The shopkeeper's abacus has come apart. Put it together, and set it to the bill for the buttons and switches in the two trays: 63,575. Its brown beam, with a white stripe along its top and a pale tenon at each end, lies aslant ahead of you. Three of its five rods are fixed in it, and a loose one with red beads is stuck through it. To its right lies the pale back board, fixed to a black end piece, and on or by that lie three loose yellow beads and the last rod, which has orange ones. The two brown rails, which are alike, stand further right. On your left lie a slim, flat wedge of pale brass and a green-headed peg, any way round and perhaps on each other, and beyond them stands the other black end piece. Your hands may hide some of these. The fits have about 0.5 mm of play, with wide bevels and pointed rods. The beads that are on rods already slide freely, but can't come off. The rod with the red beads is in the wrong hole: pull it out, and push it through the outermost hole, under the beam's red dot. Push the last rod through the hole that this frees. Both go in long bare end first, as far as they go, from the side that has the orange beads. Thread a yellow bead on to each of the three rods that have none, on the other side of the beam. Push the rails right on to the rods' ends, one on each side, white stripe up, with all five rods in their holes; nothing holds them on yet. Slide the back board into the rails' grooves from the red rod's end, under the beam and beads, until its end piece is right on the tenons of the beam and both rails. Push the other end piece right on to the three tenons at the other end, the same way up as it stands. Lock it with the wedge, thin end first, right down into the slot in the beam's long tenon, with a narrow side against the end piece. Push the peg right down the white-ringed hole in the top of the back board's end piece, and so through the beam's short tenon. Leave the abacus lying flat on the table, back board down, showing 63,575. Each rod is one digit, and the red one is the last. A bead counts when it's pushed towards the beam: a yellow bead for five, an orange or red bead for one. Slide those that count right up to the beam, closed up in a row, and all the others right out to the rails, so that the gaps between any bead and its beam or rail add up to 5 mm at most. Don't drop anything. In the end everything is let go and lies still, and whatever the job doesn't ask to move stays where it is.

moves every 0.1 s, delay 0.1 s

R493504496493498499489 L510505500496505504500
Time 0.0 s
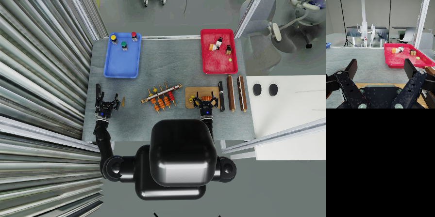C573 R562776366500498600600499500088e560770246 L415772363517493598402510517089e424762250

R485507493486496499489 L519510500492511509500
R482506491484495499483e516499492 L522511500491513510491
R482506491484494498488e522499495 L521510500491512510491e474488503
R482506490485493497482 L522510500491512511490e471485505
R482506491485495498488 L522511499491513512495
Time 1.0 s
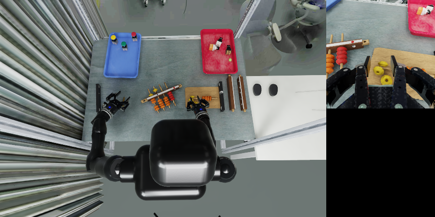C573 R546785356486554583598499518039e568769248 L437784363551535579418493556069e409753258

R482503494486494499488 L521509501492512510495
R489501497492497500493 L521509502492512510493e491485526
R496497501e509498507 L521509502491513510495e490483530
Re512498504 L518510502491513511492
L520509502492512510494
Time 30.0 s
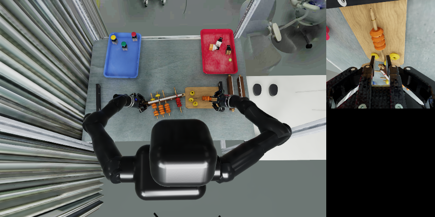C573 R571791356455584532482526405024e618709290 L472810355560578517474500597022e414728303

R488505510493497504500
R490504509494496502500
R489505508491495503500
R487504511493496504500
R493502506496498502500
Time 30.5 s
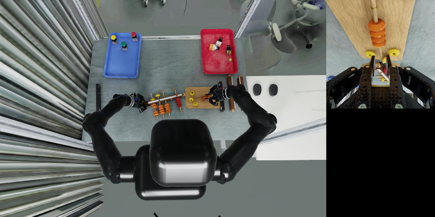C573 R566793360448584516488512401024e609713300 L472810355560578517474500597022e414728303

R495503504496498501500
R494503505496497502500
R493502505496497502500
R494502504496498501500e483496515
R494502505497498501500e481496515
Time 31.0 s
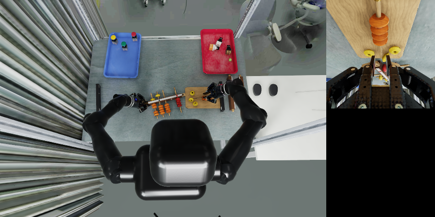C573 R563795362444583506492502400024e601715307 L472810355560578517474500597022e414728303

R496502506497497501500
R496502504497498501500
R497501502
hold
hold
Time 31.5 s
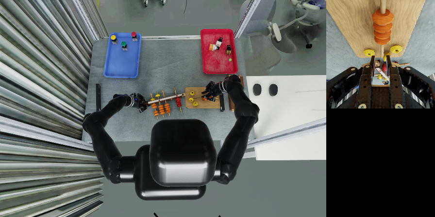C573 R562795364444583502495499400024e594716311 L472810355560578517474500597022e414728303

hold
R491509500
R484516500
R486515498
R490513499
R491513500
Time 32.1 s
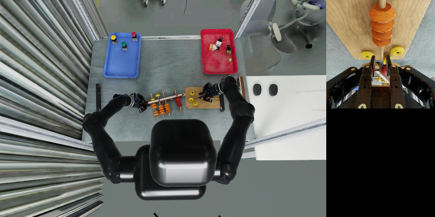C573 R557801364444583502495499400024e590719312 L472810355560578517474500597022e414728303

R491512499
R494508499e492500504
R497508500e493499504
R501507501
R499507500
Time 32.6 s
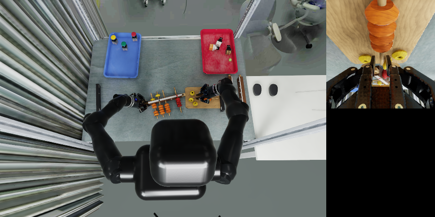C573 R554805364443582502495499400024e586721313 L472810355560578517474500597022e414728303

R499508499
R499508499
R500507499
R500505499
R499502499
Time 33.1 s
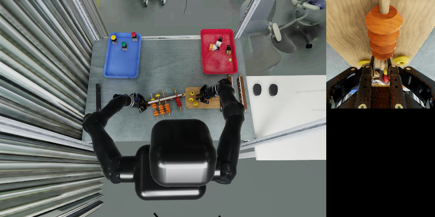C573 R554808364444582502495499400024e583724313 L472810355560578517474500597022e414728303

R499501499500501500476
R500501499500501500476
R501500500500500500488
R500500500500500500493
R499500499500500500493
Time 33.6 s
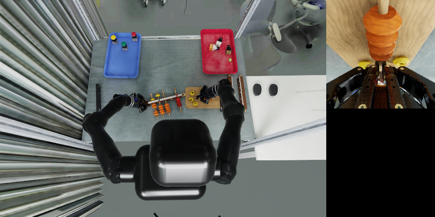C573 R554808364444583502495499400008e583724313 L472810355560578517474500597022e414728303

R499500499500500500493
hold
hold
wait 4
R500495501
R500491500
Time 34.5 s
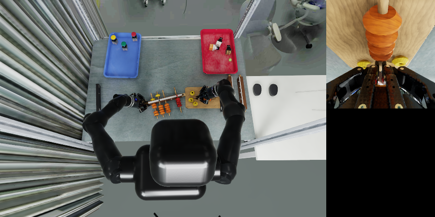C573 R554808364444583502495499400008e585723313 L472810355560578517474500597022e414728303

R501488500
R501488500
R500477501
R499467501
R494472500501506501493
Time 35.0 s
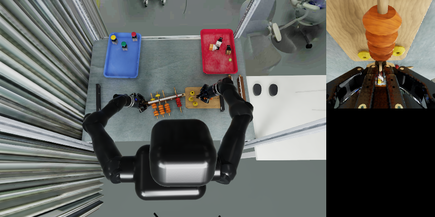C573 R554800363444583502494498400008e591717312 L472810355560578517474500597022e414728303

R488484496501511501493
R483495490500514501493e519487491
R481499490500517500493e515493491
R481501487499516499493
R479501488499516501493
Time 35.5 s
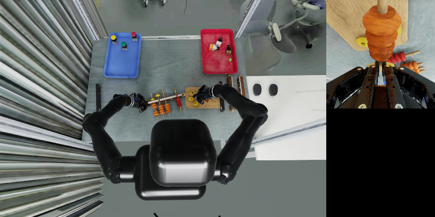C573 R545794361447583519466500406008e601711307 L472810355560578517474500597022e414728303

R479502488499517501493
R480502487500517501493e508519488
R479502487500516501493e506525487
R478504486499517502493
R477504486499517501493
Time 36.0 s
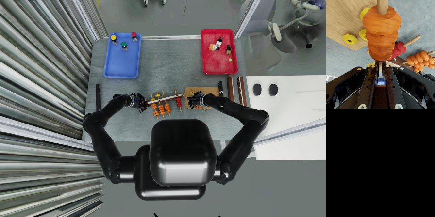C573 R536795357455582535439501421008e604717303 L472810355560578517474500597022e414728303

R477503487499517501493
R476502487499516501493e489534491
R476503487499516501493e486539489
R475505485498518503493
R475504486499517502493
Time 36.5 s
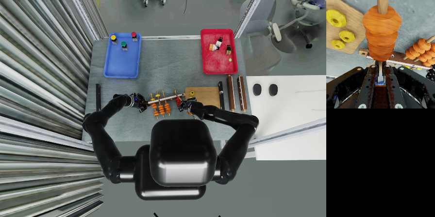C573 R525796351471582549414500449008e596735298 L472810355560578517474500597022e414728303

R475502487500516501493e462575455
R476508481497518503493
R480513484497516503493e452553457
R482516488497512503493e460534468
R490519493498506502493
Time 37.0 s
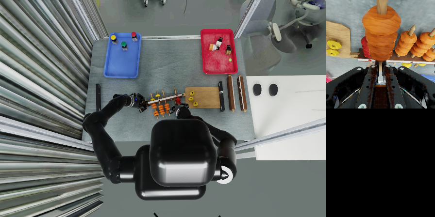C573 R516797348484581556404501472008e579758284 L472810355560578517474500597022e414728303

R494519497
R499517500e486511483
R499509499e485511483
R498510496
R499509499
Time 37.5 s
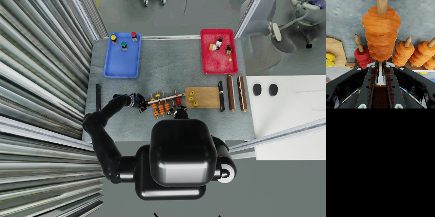C573 R514804347485582556403499475008e571764275 L472810355560578517474500597022e414728303

R499509500e489506490
R499508500e487507488
R498509498
R499508499
R499507500
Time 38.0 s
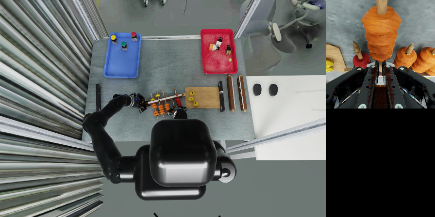C573 R514808348485582555403499475008e568766272 L472810355560578517474500597022e414728303

R499504499
R499501499e494502496
Re494502496
R498501498
R498501499
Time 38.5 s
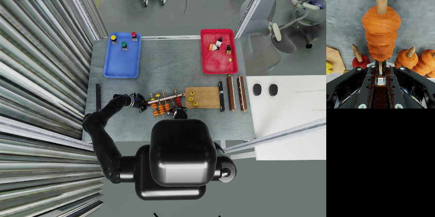C573 R514809348485582555403499475008e566766270 L472810355560578517474500597022e414728303

hold
hold
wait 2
R499499502
R498499505
R498498507
